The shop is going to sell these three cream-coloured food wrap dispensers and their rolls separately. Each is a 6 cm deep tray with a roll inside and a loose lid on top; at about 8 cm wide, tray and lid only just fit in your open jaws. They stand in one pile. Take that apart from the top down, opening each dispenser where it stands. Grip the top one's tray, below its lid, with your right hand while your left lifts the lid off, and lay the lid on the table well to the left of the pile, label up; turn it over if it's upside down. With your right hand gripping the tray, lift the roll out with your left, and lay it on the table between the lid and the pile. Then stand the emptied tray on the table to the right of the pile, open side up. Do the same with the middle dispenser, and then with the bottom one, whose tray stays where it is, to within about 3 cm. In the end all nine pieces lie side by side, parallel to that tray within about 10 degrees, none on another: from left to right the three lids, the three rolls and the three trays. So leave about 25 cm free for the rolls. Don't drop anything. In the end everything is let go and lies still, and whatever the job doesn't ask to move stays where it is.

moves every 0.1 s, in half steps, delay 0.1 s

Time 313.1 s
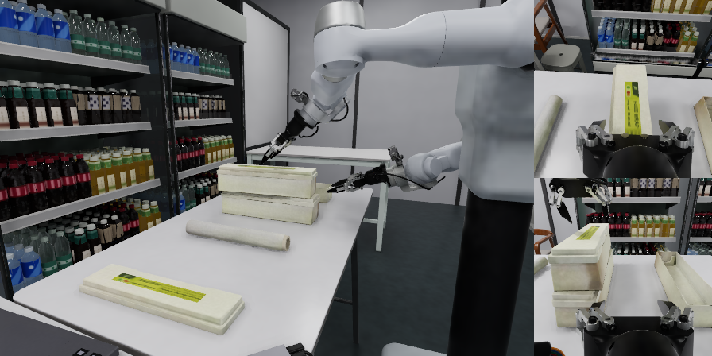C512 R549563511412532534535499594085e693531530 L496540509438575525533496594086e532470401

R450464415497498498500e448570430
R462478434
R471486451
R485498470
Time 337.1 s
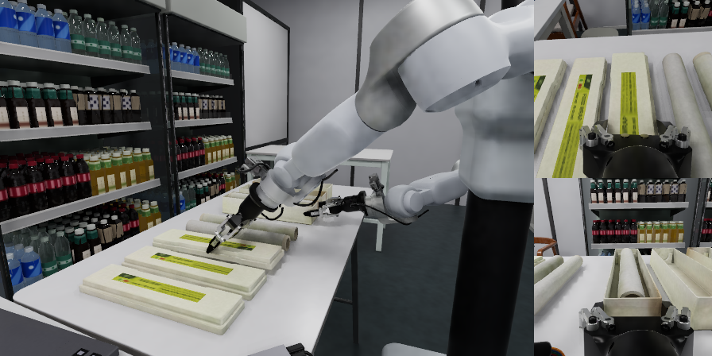C512 R528578495410523538539500592079e675551506 L467583432438575523539503592079e547486340

L497512498
L496502500502500501514
L497500501502500501508
L498500499500500500507
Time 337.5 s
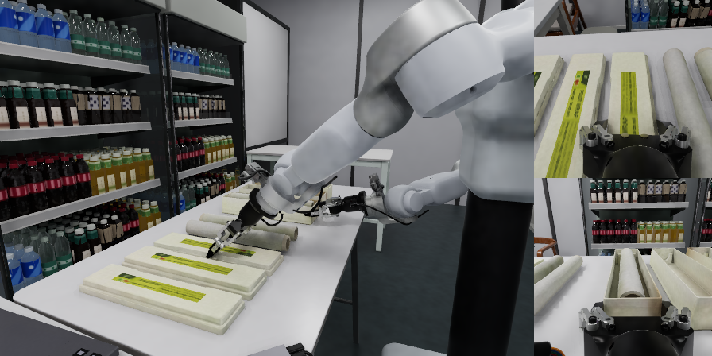C512 R528578495410523538539500592079e675551506 L466585432438575524539503592082e547487341

L497496498
L496496500
L496496500
L496496500
L497496501
hold
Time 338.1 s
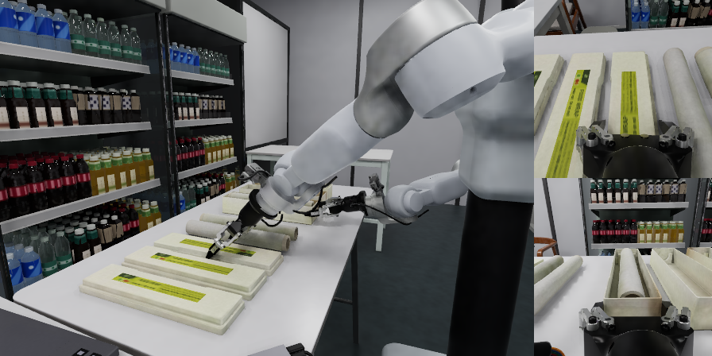C512 R528578495410523538539500592079e675551506 L466585432438575524539503592086e547487341

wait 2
L500488500
L500478500
L502454508
L508438518
